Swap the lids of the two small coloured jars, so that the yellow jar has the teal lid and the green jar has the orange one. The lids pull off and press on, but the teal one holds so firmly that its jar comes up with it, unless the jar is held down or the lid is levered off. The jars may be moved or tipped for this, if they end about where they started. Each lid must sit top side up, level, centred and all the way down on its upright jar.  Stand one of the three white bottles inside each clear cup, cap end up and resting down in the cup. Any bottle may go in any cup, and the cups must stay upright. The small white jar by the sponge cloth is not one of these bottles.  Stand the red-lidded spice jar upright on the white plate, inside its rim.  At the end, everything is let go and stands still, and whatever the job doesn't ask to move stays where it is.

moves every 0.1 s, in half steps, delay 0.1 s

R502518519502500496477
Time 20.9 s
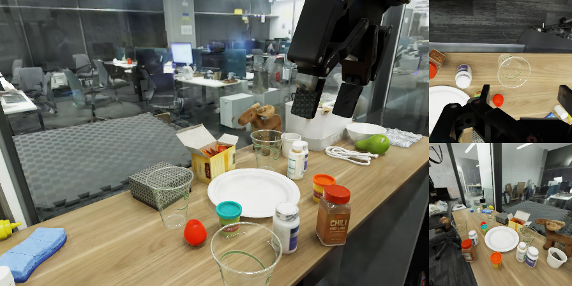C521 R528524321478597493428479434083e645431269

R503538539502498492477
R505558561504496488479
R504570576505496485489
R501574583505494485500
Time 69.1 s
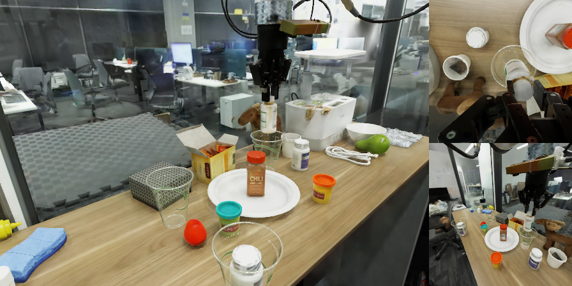C521 R537540428501600500423501436027e599449328

R498498504
hold
R501496498
R502496496
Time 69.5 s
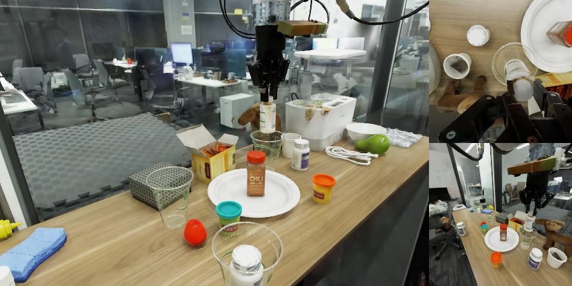C521 R536541429501600500423501436027e598450329

R502496496
R501498494
R501498494
R501498494
R501498494
R503498495
R503498495
R503498495
R503518495
R503538495
R503568495
R501592498
R497584501
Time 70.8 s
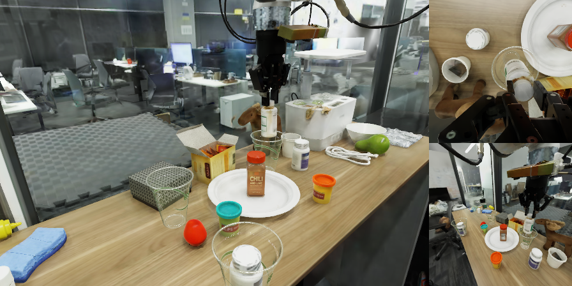C521 R537545428503600499423501436027e597451329

R496586503504500504490
R494578504504500506490
R495570502504500506490
R495550502504500506490
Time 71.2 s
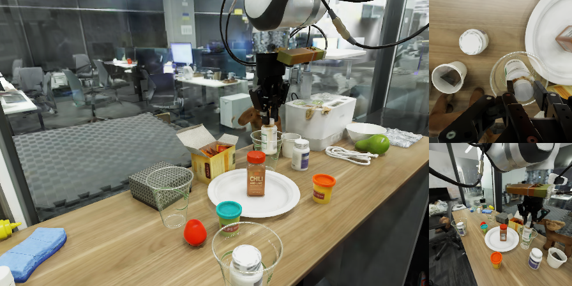C521 R538557428503600499423502436027e596454331

R495544502504500506490
R494538504504500506490
R494538504504500506490
R492536503504500506490
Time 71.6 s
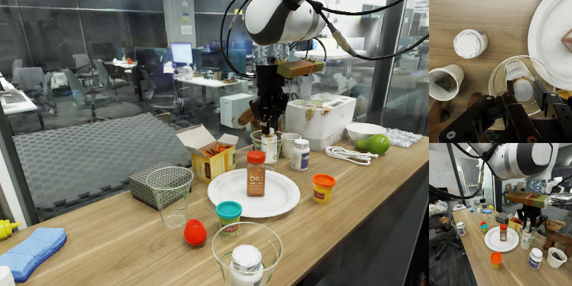C521 R538563428503600499423502436027e595455333

R493534501504500506490
R493530501504500506490
R493528501504500506490
R493526501504500506490
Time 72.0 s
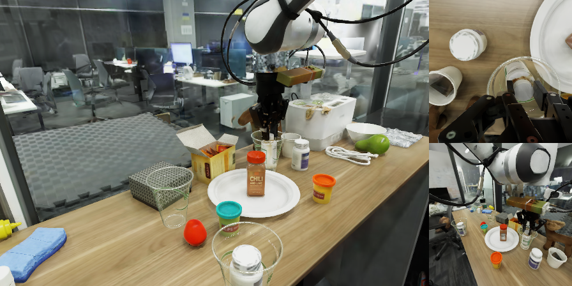C521 R538567428503600499423502436027e594456333

R493524501504500506490
R493518501504500506490
R493514501502500505490
R493512501502500505490
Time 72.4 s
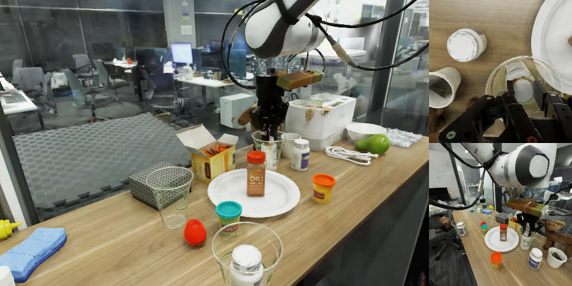C521 R538569428503600499423502436027e594457334

R493512501502500505490
R493512501502500505490
R493512501502500505490
R493512501502500505490
R494512499502500505490
R496510498
R499508497
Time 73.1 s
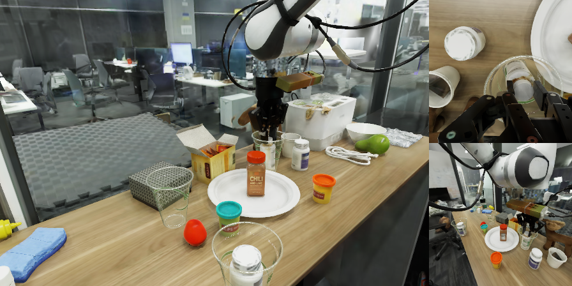C521 R537570429502600500423502436027e594457334

R499508497
R500508496
R500506496
R500506496499498502514
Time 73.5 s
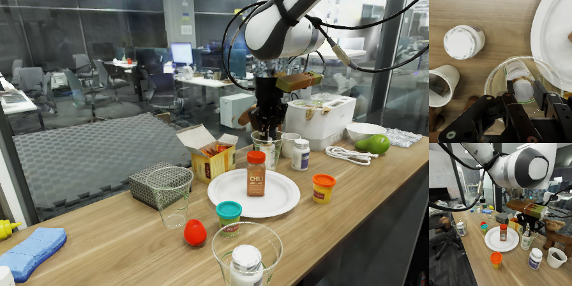C521 R537570429501600500423501436027e594457334

R500506496499498502513
R500506496499498502513
R502504496499498502506
hold
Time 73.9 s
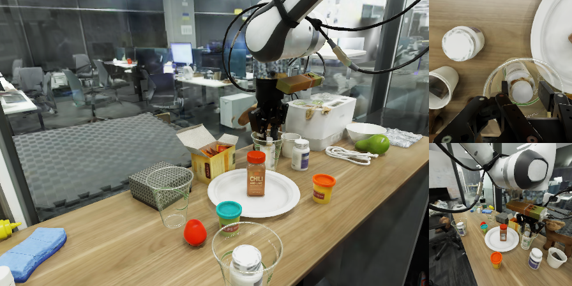C521 R537571428501600500423501436040e594457334

hold
R500496500
R500494500
R500494500
R498494499
R498494499
R500472500
R500448500
R521416502500498500500
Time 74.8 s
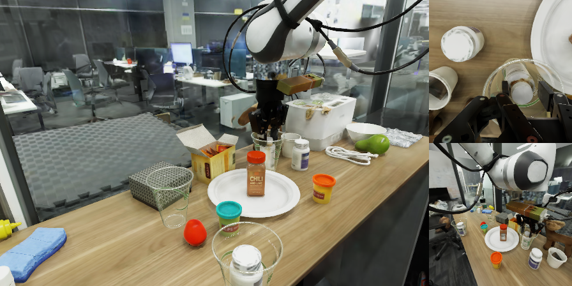C521 R537571428501600500423501436039e594457334

R541390503500494500500
R573404501496490498500
R593430498496488498500
R598462491495488497500
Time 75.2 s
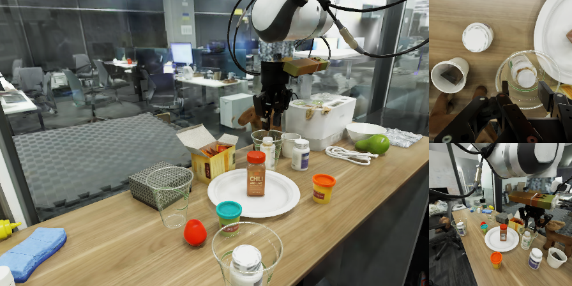C521 R541559431499600502425501434039e597453332

R575482484496492496500
R558492482496494496500
R547494483497494496500
R545494487497494496500
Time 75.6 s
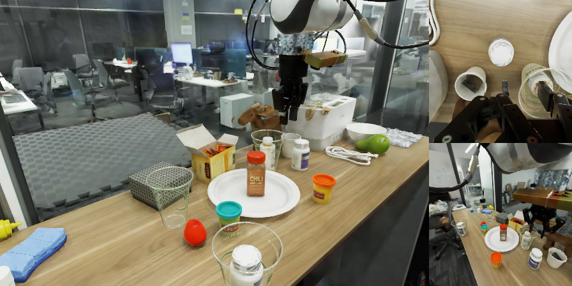C521 R551558432499600501428500431039e602450331

R545494491499494497500
R540492496
R534490495500496500500
R529490496
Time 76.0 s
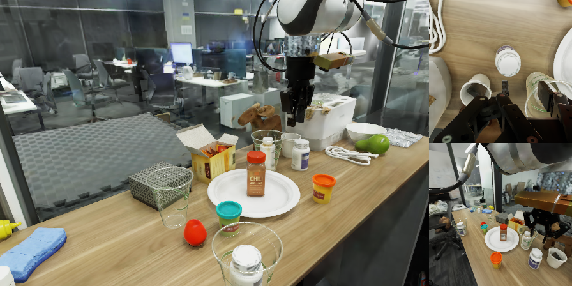C521 R556559431500600500430500429039e604449331

R527488496500496500500
R527488496
R522488496
R516488495
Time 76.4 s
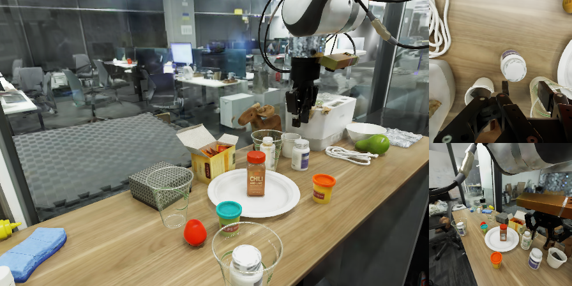C521 R560559432500600499431500428039e605448331

R512486495
R507486495
R507486495
R506486496
R506486496
R506486496
R506486496
R506486496
R506486496
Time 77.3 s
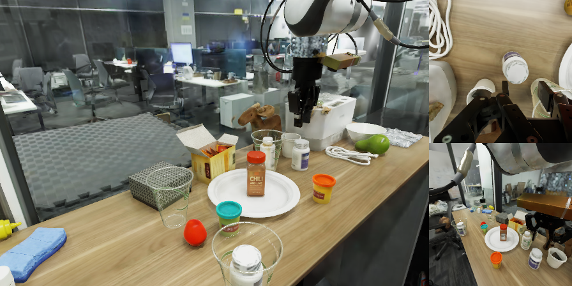C521 R561559432500600499431500428039e605448330

R504490496
R503496495
R502500496
hold
